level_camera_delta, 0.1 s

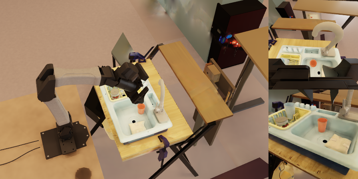R 20 1029 824, 66 70 28, 40 -1 -92, 74. Camera 1192, 0 76 65, 100 0 0

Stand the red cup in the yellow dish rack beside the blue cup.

R503534500498497506500
